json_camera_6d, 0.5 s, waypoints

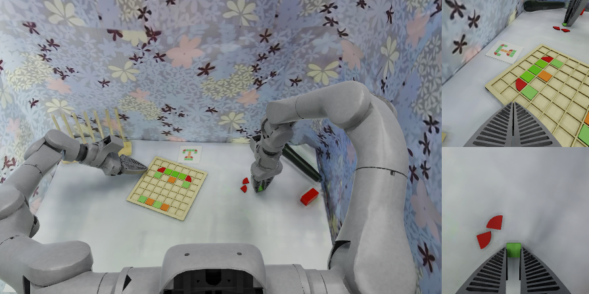R 143 148 1177, -4 61 79, 92 -28 26, 21. L -289 84 1212, 65 27 71, 37 71 -61, 0. Camera 998, 2 -66 -75
{"right": {"position": [0.143, 0.148, 1.177], "rotation": [-0.379, -0.745, 0.549, 0.925, -0.279, 0.260], "gripper": 0.021}, "left": {"position": [-0.289, 0.084, 1.212], "rotation": [0.663, -0.656, -0.361, 0.368, 0.705, -0.606], "gripper": 0.000}}

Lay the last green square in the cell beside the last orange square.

{"right": {"position": [0.142, 0.143, 1.173], "rotation": [-0.378, -0.746, 0.548, 0.925, -0.278, 0.260], "gripper": 0.014}, "left": {"position": [-0.289, 0.084, 1.212], "rotation": [0.663, -0.656, -0.360, 0.369, 0.705, -0.606], "gripper": 0.000}}
